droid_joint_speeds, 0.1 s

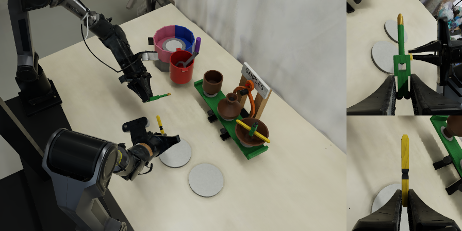R joints 43 91 -14 15 -35 -45, 260 -117 94, 68 39 -62, 73 -46 50, 7. L joints -18 107 -47 -91 56 96, 282 14 143, 3 -88 -47, -67 -36 64, 18. Camera 48 -518 870, 30 48 -82, 85 -52 1

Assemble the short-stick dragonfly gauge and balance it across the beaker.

[0.19, 0.14, -0.12, 0.24, -0.08, -0.04, 1.00, 0.00, 0.00, 0.00, 0.00, 0.00, 0.00, 1.00]
